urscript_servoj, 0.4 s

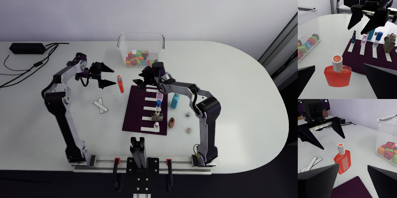R joints 31 114 69 16 -22 -10, 432 40 157, 50 74 -45, 82 -58 -3, 51. L joints 6 122 89 -41 57 74, 450 184 140, 22 -83 -52, -97 -24 -2, 87. Camera -135 -35 884, 50 1 -86, 0 -100 -1
servoj([0.5348, 1.9865, 1.2044, 0.2836, -0.3864, -0.1764]) # right
rq_move(107) # right
servoj([0.1015, 2.1318, 1.5502, -0.7234, 0.9985, 1.2878]) # left
rq_move(1) # left

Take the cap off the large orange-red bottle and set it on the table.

servoj([0.6029, 2.2731, 1.5932, 0.1795, -0.5230, -0.2745]) # right
rq_move(109) # right
servoj([0.1262, 2.2702, 1.5306, -0.6387, 1.0347, 1.3611]) # left
